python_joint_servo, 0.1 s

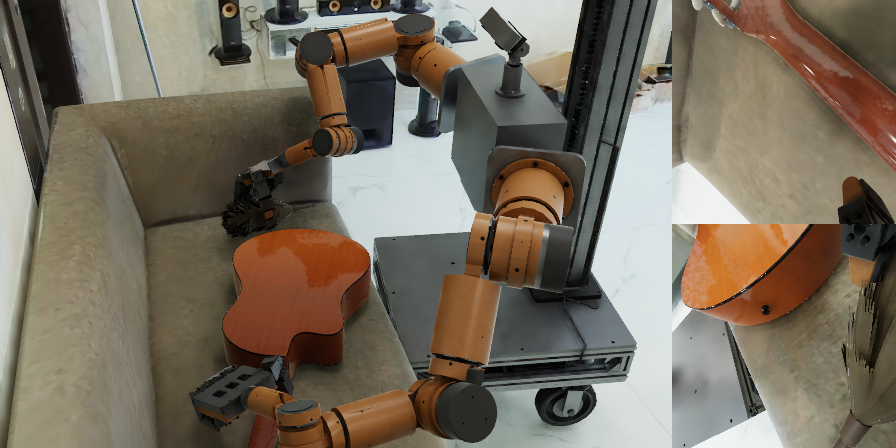R joints -9 77 137 86 47 -87 -17, 521 -242 90, -15 53 -84, -18 82 55, 54, tips -85 -66 155, -124 -145 143, -91 -155 144, -37 -90 42, -19 -109 34. L joints -92 -49 -126 64 -97 -77 -106, 545 495 58, -42 11 -90, 88 -21 -44, 151, tips -95 47 167, -182 207 116, -158 230 112, -38 90 38, -18 109 35. Camera 501 1559 1279, -9 -82 -56, -99 11 0
right.servo_j([-0.152, 1.344, 2.393, 1.505, 0.820, -1.511, -0.297])
right.gripper.move(0.054)
right.move_thumb(-0.085, -0.066, 0.155)
right.move_index(-0.124, -0.145, 0.143)
right.move_middle(-0.091, -0.155, 0.144)
right.move_ring(-0.037, -0.090, 0.042)
right.move_little(-0.019, -0.109, 0.034)
left.servo_j([-1.605, -0.847, -2.199, 1.123, -1.693, -1.346, -1.843])
left.gripper.move(0.151)
left.move_thumb(-0.095, 0.047, 0.167)
left.move_index(-0.182, 0.207, 0.116)
left.move_middle(-0.158, 0.230, 0.112)
left.move_ring(-0.038, 0.090, 0.038)
left.move_little(-0.018, 0.109, 0.035)

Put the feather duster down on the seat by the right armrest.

right.servo_j([-0.192, 1.358, 2.386, 1.465, 0.814, -1.499, -0.292])
right.gripper.move(0.051)
right.move_middle(-0.091, -0.156, 0.145)
right.move_ring(-0.037, -0.090, 0.043)
right.move_little(-0.019, -0.109, 0.035)
left.gripper.move(0.150)
left.move_thumb(-0.096, 0.046, 0.167)
left.move_index(-0.182, 0.206, 0.116)
left.move_little(-0.019, 0.109, 0.034)
